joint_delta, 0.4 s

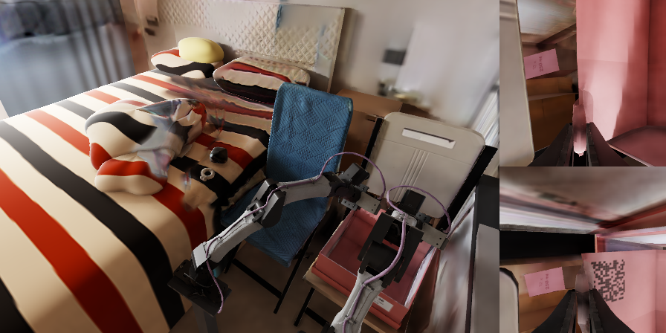R joints -9 113 80 -8 28 91, 512 -392 165, 59 -57 -57, -63 12 -77, 8. L joints -37 146 140 -33 -2 74, 545 -171 174, 64 -44 -63, -65 13 -75, 8. Camera -329 -175 911, 68 42 -60, 52 -85 0

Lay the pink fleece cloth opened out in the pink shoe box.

R495534491498489488492 L501541508501500485492
